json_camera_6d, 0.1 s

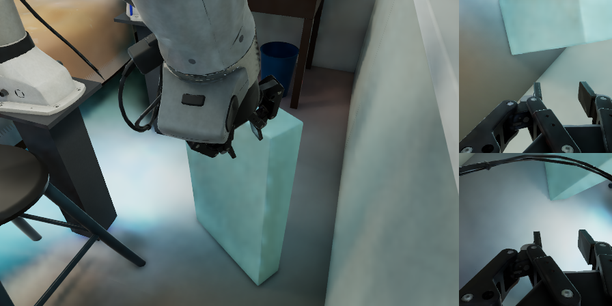R -46 -391 904, 13 87 47, -85 34 -40, 43. L 21 -17 485, 19 40 89, 84 -55 7, 44. Camera 1011, 1 -74 -67
{"right": {"position": [-0.046, -0.391, 0.904], "rotation": [0.512, 0.344, -0.787, -0.848, 0.344, -0.402], "gripper": 0.043}, "left": {"position": [0.021, -0.017, 0.485], "rotation": [-0.515, -0.734, 0.442, 0.835, -0.546, 0.067], "gripper": 0.044}}

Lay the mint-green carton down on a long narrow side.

{"right": {"position": [-0.078, -0.344, 0.881], "rotation": [0.543, 0.279, -0.792, -0.819, 0.382, -0.428], "gripper": 0.044}, "left": {"position": [0.067, -0.022, 0.520], "rotation": [-0.591, -0.708, 0.388, 0.789, -0.607, 0.094], "gripper": 0.044}}
